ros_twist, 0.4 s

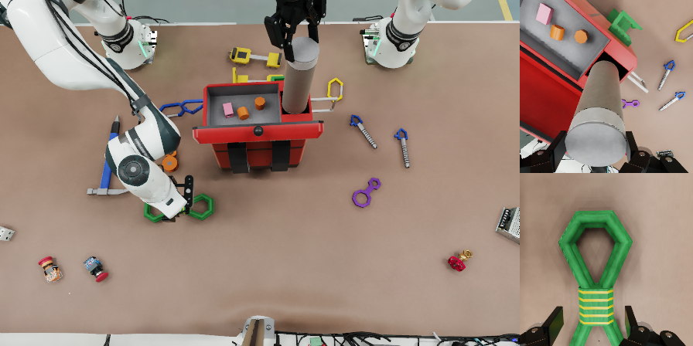R 627 -264 52, -1 0 -100, 100 6 -1, 70. L 404 104 520, 27 22 -94, -68 73 -3, 66. Camera 863 31 1039, -33 -2 -94, -1 100 -2

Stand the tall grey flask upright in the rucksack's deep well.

right_twist: {linear: {x: 0.000, y: 0.000, z: 0.000}, angular: {x: 0.00, y: 0.00, z: 0.00}}
right_gripper: {position: 0.070}
left_twist: {linear: {x: -0.002, y: 0.000, z: 0.017}, angular: {x: 0.00, y: 0.01, z: 0.00}}
left_gripper: {position: 0.027}
